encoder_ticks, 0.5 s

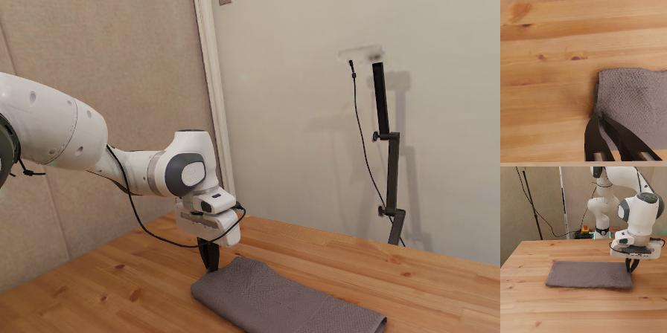R joints -5 20 10 -103 -5 121 60, 632 31 42, -2 -1 -100, -15 -99 1, 9. Camera 80 -545 500, 77 59 -27, 57 -81 -12
1986,2276,2157,879,1993,3422,2729,9

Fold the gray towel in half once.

1976,2235,2154,883,2006,3392,2705,0
